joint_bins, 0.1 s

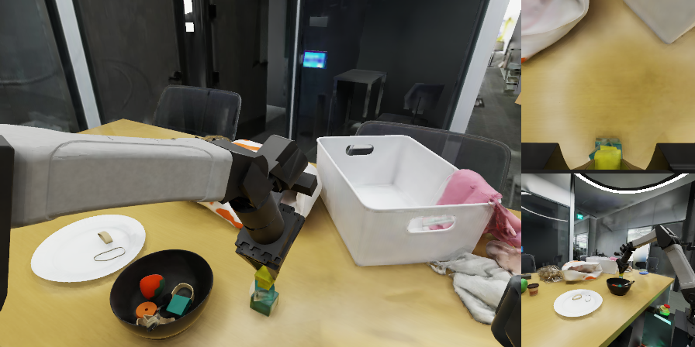R joints -22 121 103 -42 -7 -9, 461 -169 87, 50 -7 -86, -18 -98 -2, 27. Camera 90 -300 483, 83 32 -46, 37 -93 1

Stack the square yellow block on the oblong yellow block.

128 128 128 128 128 128 165
